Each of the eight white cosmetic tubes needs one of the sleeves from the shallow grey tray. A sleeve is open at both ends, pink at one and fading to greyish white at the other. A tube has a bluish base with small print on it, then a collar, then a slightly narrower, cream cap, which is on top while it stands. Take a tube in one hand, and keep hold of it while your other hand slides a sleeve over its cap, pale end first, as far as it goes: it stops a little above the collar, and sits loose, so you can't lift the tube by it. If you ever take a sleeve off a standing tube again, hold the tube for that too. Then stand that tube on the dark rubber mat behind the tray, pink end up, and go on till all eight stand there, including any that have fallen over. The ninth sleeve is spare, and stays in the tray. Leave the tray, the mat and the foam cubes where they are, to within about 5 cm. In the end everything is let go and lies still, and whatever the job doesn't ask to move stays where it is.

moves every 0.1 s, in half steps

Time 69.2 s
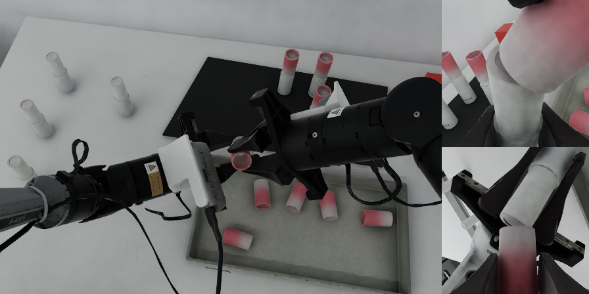C562 R506623311431570519552566446024 L511641323590520539533528410023

R511494531494504501490 L504498497
R505492530484512503490 L507496493
R499490529479520506490 L507496493
R494494525471532509490 L505498493
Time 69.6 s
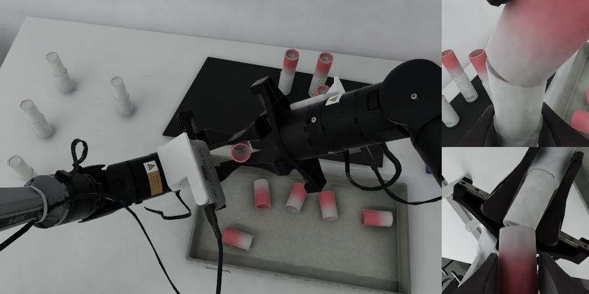C562 R506623313431571516548561437024 L511641324590520539533528410023

R492494524467540510490 L505498493
R493498521464544512490 L507498493
R499500518462546513490 L505498493
R503504516464544512490 L503498495
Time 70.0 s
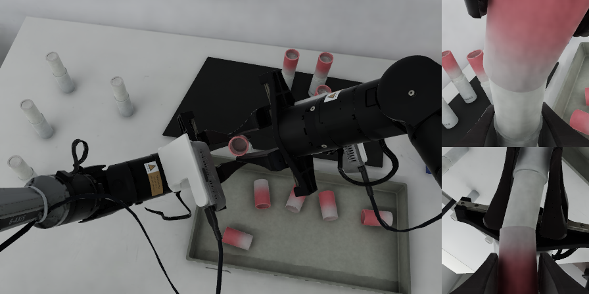C562 R505623314431571517531549418024 L511641323590520539533528410023

R504508513466542512490 L504498497
R506516511473532509490
R506522509479524508490
R506526509489514504509 L499498504
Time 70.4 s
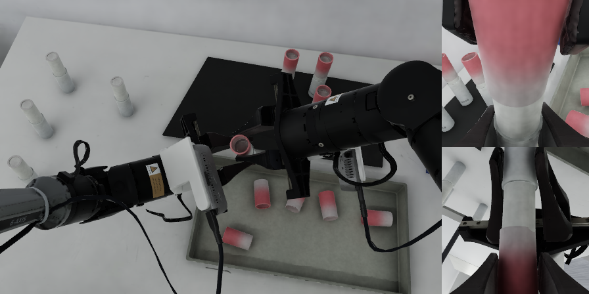C562 R506625315432571518512535407024 L512641322591520537531529409023

R504530511494508503500 L497498507
R504530513 L497498507
R504530513 L495498507
R504526511 L497498507
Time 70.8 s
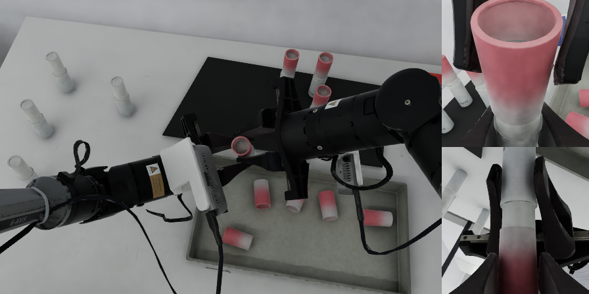C562 R507628316431570519510535407025 L512641322591520537531529409023

R503520508 L497500507
R503514506 L497500505
R501512504 L497500505
R502510502 L497500505
R502510502 L499500504
R500510502
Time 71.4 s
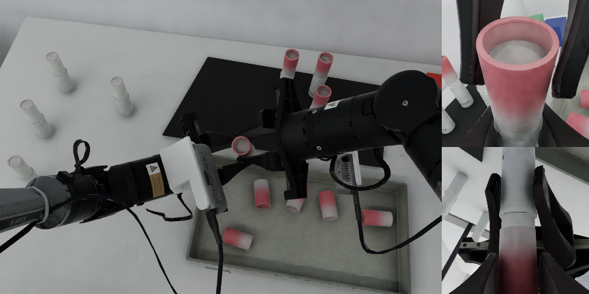C562 R507629317431570519509535407025 L512641322591520537531529410023

R502508502
R500506500
R500504500
R502504498
R502504498
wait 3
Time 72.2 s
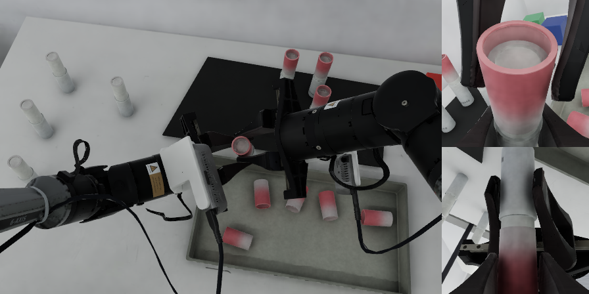C562 R507629317431570519509534406025 L512641323590520538531529410023

R500502498498500500514
R500502498498500500514
R508480497500500500507
R515454493
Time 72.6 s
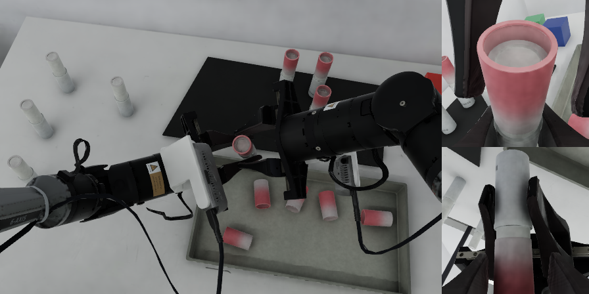C562 R508631317431570518508533406038 L512640323591520538531530410023

R529412489516502501500 L509508519496490503490
R537372481531502501500 L519514539491482506490
R532362476562498497500 L537528577479464510490
R523374470586492493500 L550546605468452514490
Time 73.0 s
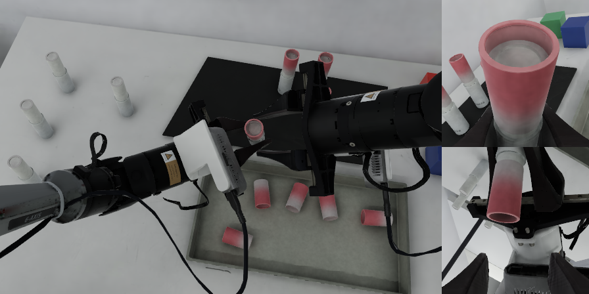C562 R513614313431566531509550414038 L517640331585522547541527413023

R512410476601490483500 L557556622455444510490
R504434485606492478500 L558558626448442503490
R503468493601496464500 L549568607451450498490
R506492497597498453500 L541576586457460495490
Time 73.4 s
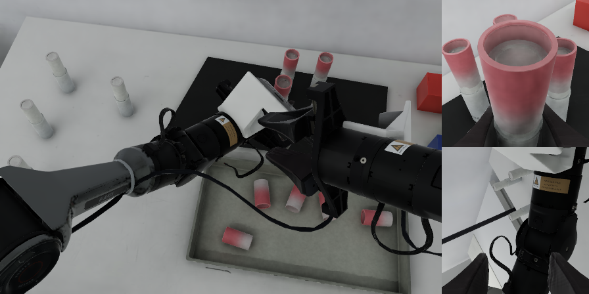C562 R513607308436551557525585453038 L526651351567537564568505427023

R511522502587500439500 L524574549473478496490
R515542506577502426500 L512564520488490500490
R517562507565502416500 L507540503
R520574509555500407500 L508516499505504503490
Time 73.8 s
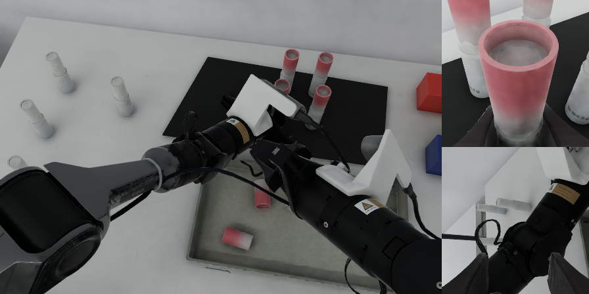C562 R514617306452547574558580487038 L528663356561543566575496434023

R518582511546496399500 L510500496507506503490
R519592515536494392500 L507500495505506505490
R519608515522492389500 L505500493505506505490
R519618515514490390500 L505498493503506506490
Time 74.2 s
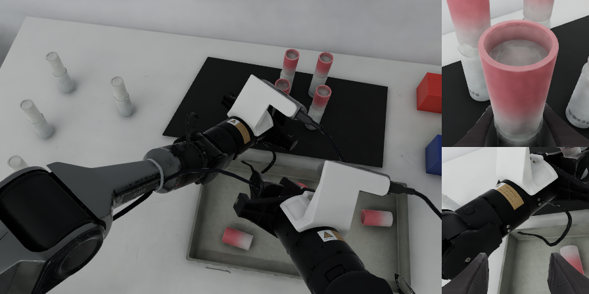C562 R516635306477556579592540499038 L528663356562542567575496434023

R514620520503490408500 L505498493503506506490
R508618523496490430500 L505498493503506506490
R500586526496492454500 L505498493503504506490
R495554527501494469500 L503500495503504506490
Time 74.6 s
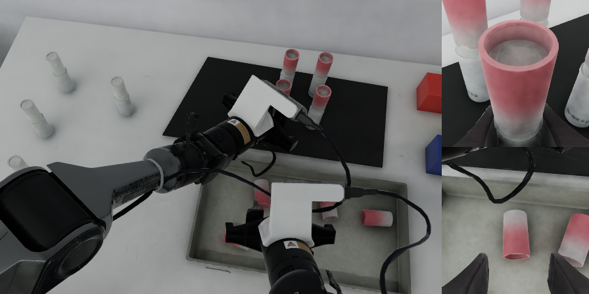C562 R519657306496568573600506500038 L528663356562542566574497433023

R491514528507494483500 L503500495
R492492524510494488500 L501500496
R492478524513492492500
R493474521515492491500
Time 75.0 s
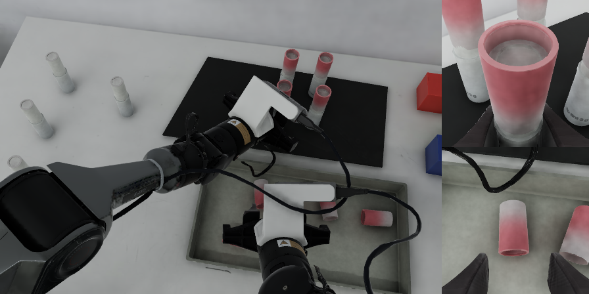C562 R519661307498570571600503500038 L528663356562542566573499432023

R493476521515494491500
R493476521513494492500
R493478517511494494500
R494484513510494496500
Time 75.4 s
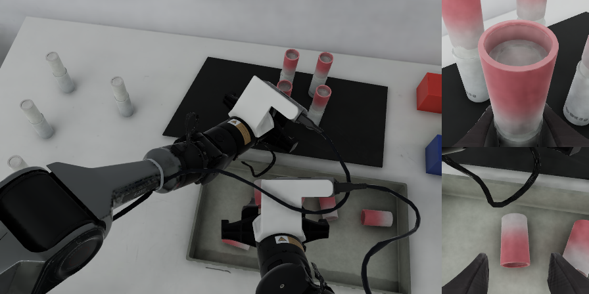C562 R518659309498567574600501502038 L528663356562542566573499432023

R495490507506494497500
R498496502
R500498500
hold
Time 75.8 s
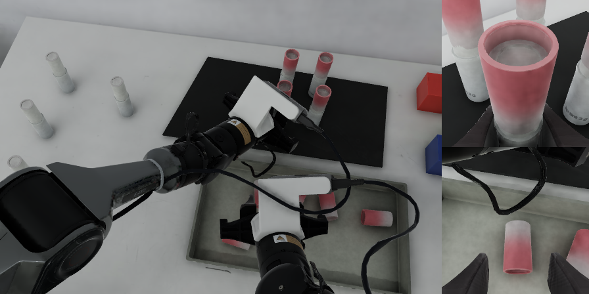C562 R518658310497566575600499504038 L528663356562543566573499432023

hold
L500498500500500500522
L500498500500500500522
L490486488500500498514
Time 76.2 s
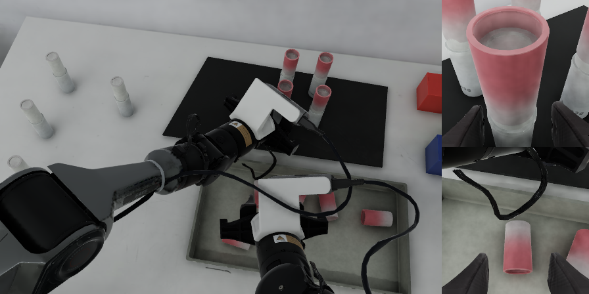C562 R518658310497566575600499504038 L528664354562545565573499431043

L477470482
L445450463502496498500
L420434449502494498500
L388444450502490498500
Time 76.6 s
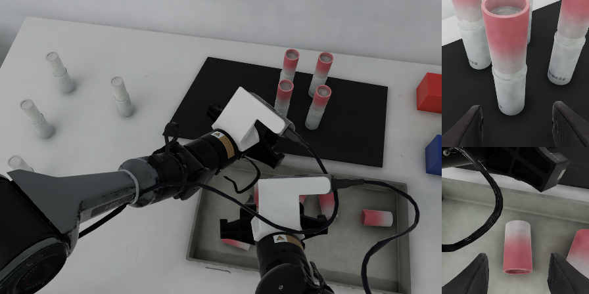C562 R518658310497566575600499504038 L519658345561547564573500431044

L365460460500484498500
L345478484499476496500
L336486500501470496500
L332488516505466495500
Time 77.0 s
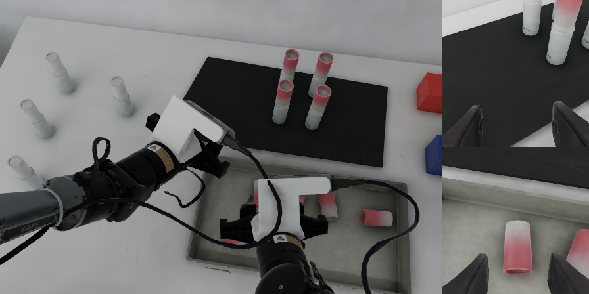C562 R518658310497566575600499504038 L495653339553548570580499440044

L332490525507464495500
L331492533509460492500
L331496535511458492500
L353504539511462494500
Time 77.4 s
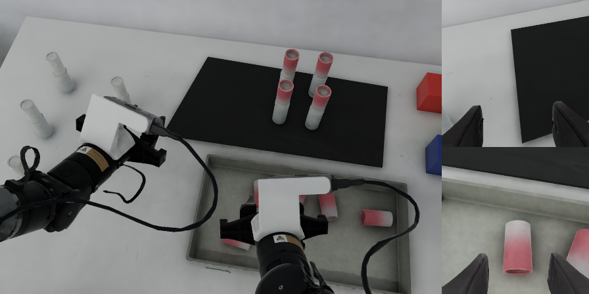C562 R518658310497566575600499504038 L468650343538543582591499458044

L371510540509466494500
L418520542508476497500
L455534544504486497500
L479536532500492500500
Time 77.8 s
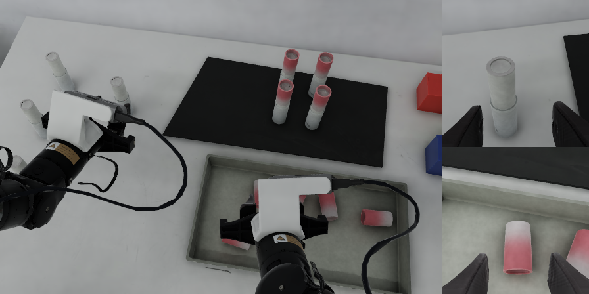C562 R518658310497566575600500504038 L457651348530539587595499468044

L488528522
L489518516
L488514514
L488514514
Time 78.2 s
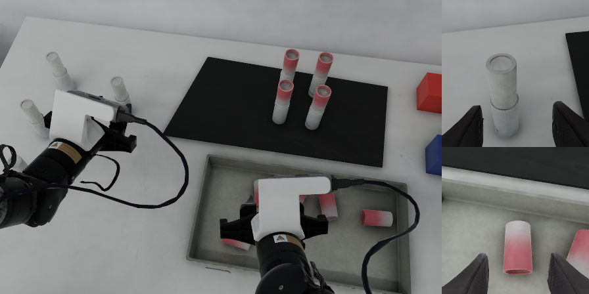C562 R518658310497566575600500504038 L457652349530540587595499468044

L488516514
L490512512
L493506507
L496502503
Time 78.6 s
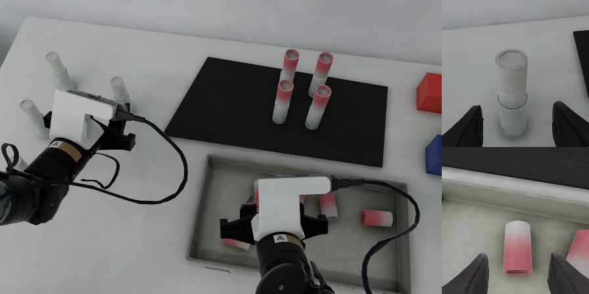C562 R518658310497566575600500504038 L455654350528540587595499470044

hold
hold
hold
R500516510 L504514513
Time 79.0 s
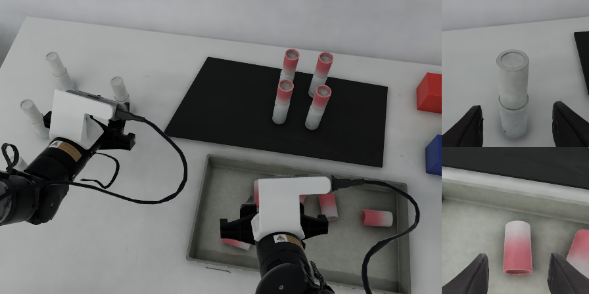C562 R518658310497566575600500504038 L455654351528539588595499470044

R497530519 L507526529
R497546529 L511536543
R492554534 L512540547
R490544534 L511534541
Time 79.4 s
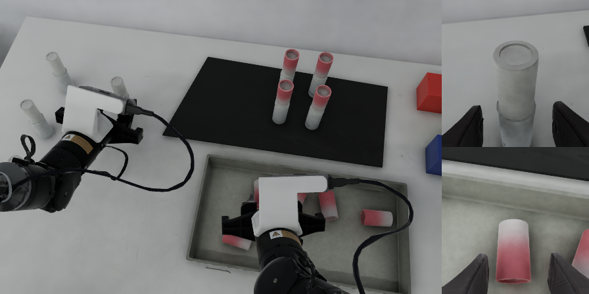C562 R518665313498567574600500503038 L457661357528540587595499470044

R491534530 L510524533
R493516521 L507510519
R494506515 L504498510
R496498511 L503492504
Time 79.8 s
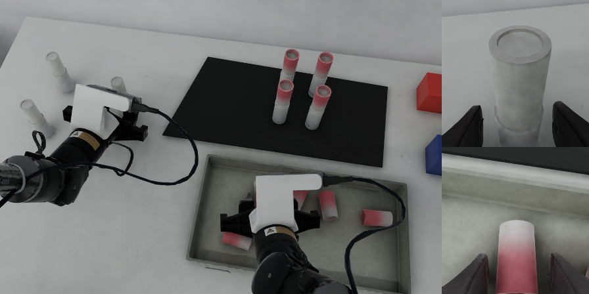C562 R518669315497567574600500504038 L458665360528541587595499470044

R496496511 L502490502
R495496509 L502490502
R497496509 L502490502
R499498506 L502490500
